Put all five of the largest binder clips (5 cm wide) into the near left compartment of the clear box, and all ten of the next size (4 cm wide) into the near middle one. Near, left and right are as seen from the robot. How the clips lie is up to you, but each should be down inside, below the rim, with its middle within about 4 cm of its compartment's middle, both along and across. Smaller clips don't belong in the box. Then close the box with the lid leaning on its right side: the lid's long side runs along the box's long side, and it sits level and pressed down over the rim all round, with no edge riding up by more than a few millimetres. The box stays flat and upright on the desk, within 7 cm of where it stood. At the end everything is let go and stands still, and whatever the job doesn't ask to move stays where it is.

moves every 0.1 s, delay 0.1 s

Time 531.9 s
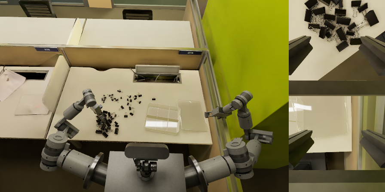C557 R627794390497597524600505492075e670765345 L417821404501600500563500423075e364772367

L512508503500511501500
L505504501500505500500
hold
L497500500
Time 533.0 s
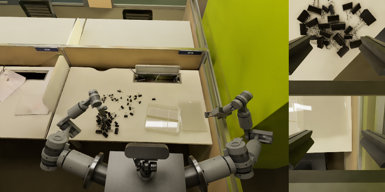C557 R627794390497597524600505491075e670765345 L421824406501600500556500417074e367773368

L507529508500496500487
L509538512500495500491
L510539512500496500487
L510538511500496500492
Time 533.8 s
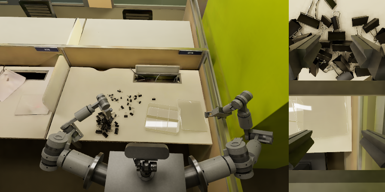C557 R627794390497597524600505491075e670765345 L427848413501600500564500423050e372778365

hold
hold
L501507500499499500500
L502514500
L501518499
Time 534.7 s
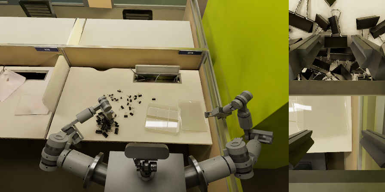C557 R627794390497597524600505491075e670765345 L427858413501600500564499423050e373780362

L500502499500500500479
L500500499500500500485
L501501496499500500491
L500499499500500500491
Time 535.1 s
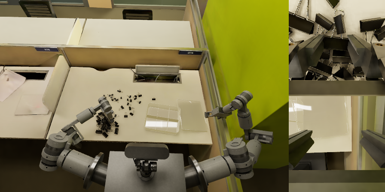C557 R627794390497597524600505491075e670765345 L427858414501600501564501423039e373780362

L501500499500500500491
hold
hold
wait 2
L499492498
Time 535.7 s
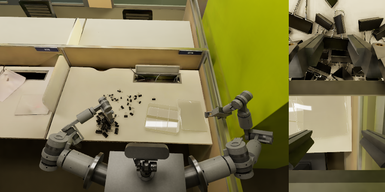C557 R627794390497597524600505491075e670765345 L427858414500600501564500423039e373780362

L497483497
L494483495
L491486493
L486490488
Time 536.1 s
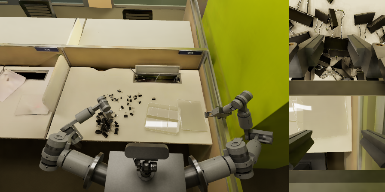C557 R627794390497597524600505491075e670765345 L425852411500600500564500423039e370780361

L480494483
L485486488
L493476494
L498476499
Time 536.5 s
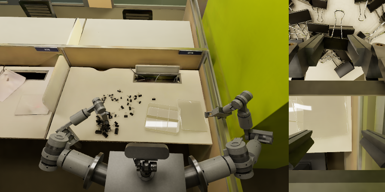C557 R627794390497597524600505491075e670765345 L419846405500600500564500423039e365779359

L500479500
L500488501
L500497501
hold
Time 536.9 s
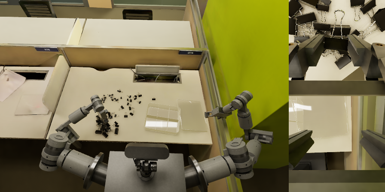C557 R627794390497597524600505491075e670765345 L419840406500600500564500423039e365778361

hold
L511498499500498499490
L522497497501496499490
L541495493503494499490
L556493491504491498490
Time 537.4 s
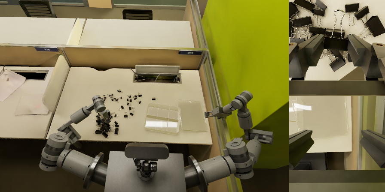C557 R627794390497597524600505491075e670765345 L428839404501600502570501428039e373780362

L563492490505490498490
L565492489505490498490
L568493488505491497490
L567493489505491497490
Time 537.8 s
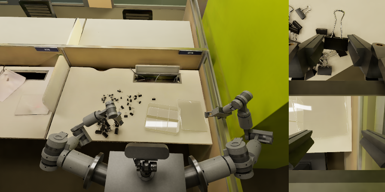C557 R627794390497597524600505491075e670765345 L456836398505599509580502440039e393783361

L568494489505491496490
L568495489506491496490
L567497489507491495490
L568498488508491494490
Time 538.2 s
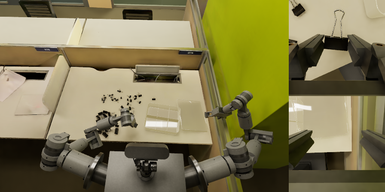C557 R627794390497597524600505491075e670765345 L484834392508598519589501454039e414784358

L567499488508491494490e539491494
L566501488508492494490e537487498
L567500489509492494490
L568499490509492494490
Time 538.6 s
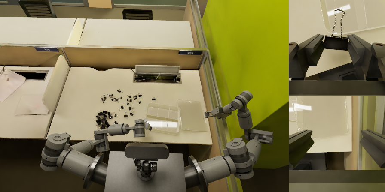C557 R627794390497597524600505491075e670765345 L512834386514594532595497468039e431778355

L560500490507493495490e539467511
L553499490506493496490e536444535
L537497497506496498490
L524496500505499499490
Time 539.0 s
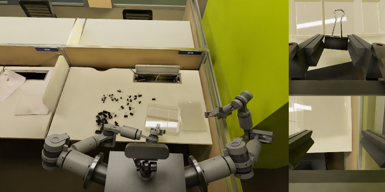C557 R627794390497597524600505491075e670765345 L534834381516589542597493477039e446765358

L512498500
L503497503
hold
hold
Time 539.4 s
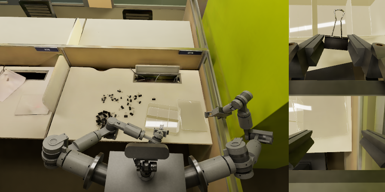C557 R627794390497597524600505491075e670765345 L537834381517588544597493477039e450755363

L501500511493499499507
L501501521486498497500
L500503526483497497500
L501504528483497497500e494480517
L501515518491498498500e498489508
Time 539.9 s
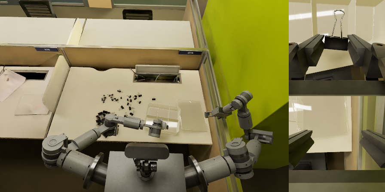C557 R627794390497597524600505491075e670765345 L538836391518596522597486482039e448753367

L501526506
L500531500
L500530499
L500525499
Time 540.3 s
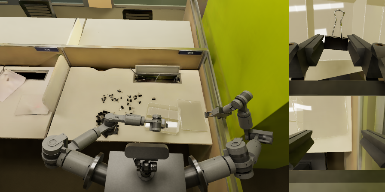C557 R627794390497597524600505491075e670765345 L538847393518596521597485484039e448753367

L500519499e503501497
L500510499499500500514e502497501
L500503500500500500508
L500500500500500500505
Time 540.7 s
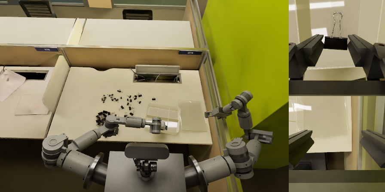C557 R627794390497597524600505491075e670765345 L538853393518596521598485484047e449754365

hold
hold
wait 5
L500489500
L500479500
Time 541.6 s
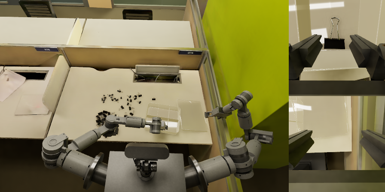C557 R627794390497597524600505491075e670765345 L538851393518596521597485483047e449753366

L499468501
L497460501
L484471500500506501500
L472485499500512502500e469489526
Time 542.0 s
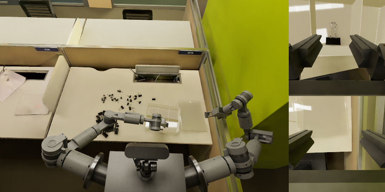C557 R627794390497597524600505491075e670765345 L536837392519596520597485479047e443748373

L454495497500521504500e454493529
L440501497500528506500
L434503497499528506505
L434503496499528506505
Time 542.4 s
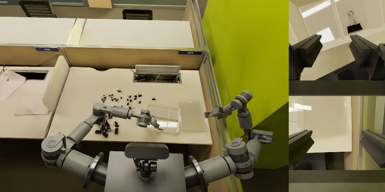C557 R627794390497597524600505491075e670765345 L513836391518598513582492444047e423746384

L434503496499528506506
L435503495499529506500e444502507
L434503496499529506505e446502503
L433504494499528506500
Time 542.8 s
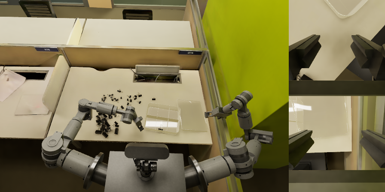C557 R627794390497597524600505491075e670765345 L484838390512599505548499412052e400745390

L435504495499528506505
L434503496499529506500
L439503496499526505505
L442503496500524505500e458499490
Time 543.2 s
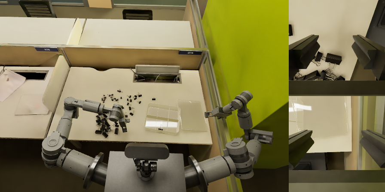C557 R627794390497597524600505491075e670765345 L457839389505600501506500400056e380742390

L458510497500517504500e470508489
L472519496499510503500
L487519499500504501500
L496519500
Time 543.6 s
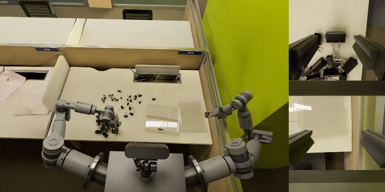C557 R627794390497597524600505491075e670765345 L444845389501600500488500401058e370744387

L499511500
L499502499
hold
hold
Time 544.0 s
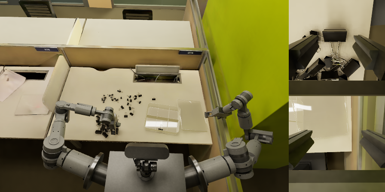C557 R627794390497597524600505491075e670765345 L444848388500600500488500401058e370746386

L503506501
L505512502
L503516501
L501519500
L500517500
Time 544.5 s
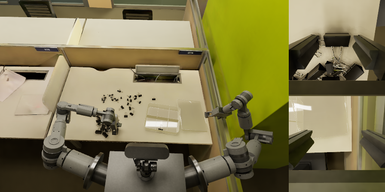C557 R627794390497597524600505491075e670765345 L445854389501600500488500401058e372748386

L500513499
L500507499500500500480
L500502500500500500480e499505497
L500500500500500500485
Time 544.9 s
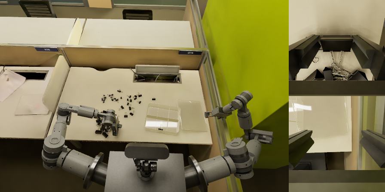C557 R627794390497597524600505491075e670765345 L445857389501600500488500401048e372750385

L500500499500500500490
L500500500500500500490
L500500500500500500490
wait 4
L504492500
L508485499
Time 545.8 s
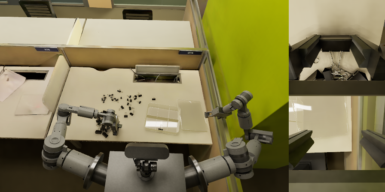C557 R627794390497597524600505491075e670765345 L445857389500600500488500401048e372750385

L506472500
L502461501
L500467501
L500476501
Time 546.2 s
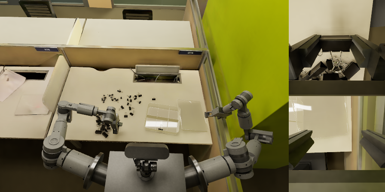C557 R627794390497597524600505491075e670765345 L447844389501600500488500401048e373746387

L501488501e499501499
L500497501e499506497
hold
hold
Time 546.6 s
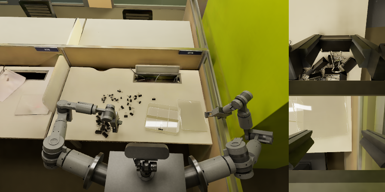C557 R627794390497597524600505491075e670765345 L447840389501600500488500401048e373745387

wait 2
L509498501500494500490
L518496502500488499490
L535493502501478499490
L548489503502469499490
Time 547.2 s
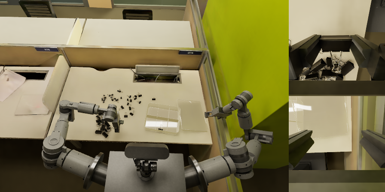C557 R627794390497597524600505491075e670765345 L454839389500600501510501400048e381747388

L556489504502466498490e552514501
L559491504502464498490e556515497
L561493503503464497490
L562495502503465495490
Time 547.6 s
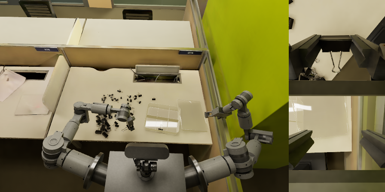C557 R627794390497597524600505491075e670765345 L479835390503600505562503421048e402751386

L562498503503466495490
L561500503504466495490
L553500501503470496490
L544501502502475496490
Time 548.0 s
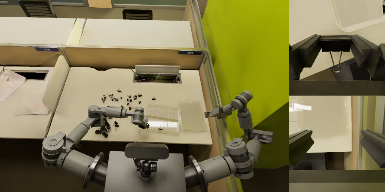C557 R627794390497597524600505491075e670765345 L504835391505599512593500463048e423753381

L533500500502483497490e531501487
L521500500501490498490
L510500500501495499490
L503500499
